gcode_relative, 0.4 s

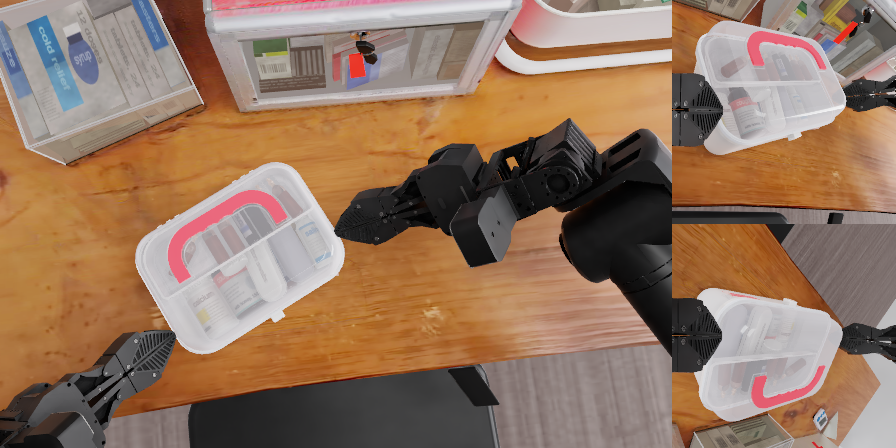R 326 -34 122, -6 78 -62, 82 40 42, 0. L 218 196 123, 50 -54 -68, -87 -28 -42, 0. Camera 197 -3 840, 18 -2 -98, -12 -99 0

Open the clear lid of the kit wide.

T1 G91 G1 X-1.4 Y2.4 Z9.1 A0.2 B0.1 C-0.7 S0.0
T2 G91 G1 X1.4 Y-2.3 Z9.6 A-0.4 B0.7 C0.1 S0.0
